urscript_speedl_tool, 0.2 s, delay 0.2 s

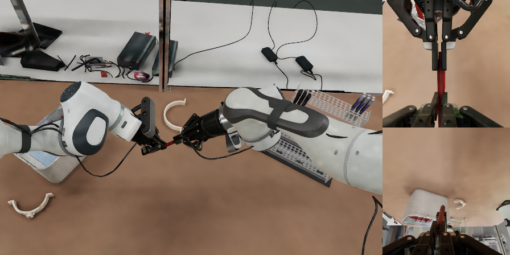R 28 800 505, -76 64 -4, 6 0 -100, 9. L -22 832 502, 64 77 5, 7 0 -100, 8. Camera 1097, 7 82 57, 100 -9 0

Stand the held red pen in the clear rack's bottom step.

speedl(in_tool([0.001, -0.002, 0.002, 0.00, 0.00, 0.00]), a=5) # right
rq_move(255) # right
speedl(in_tool([0.000, 0.003, 0.000, 0.00, 0.00, 0.00]), a=5) # left
rq_move(255) # left
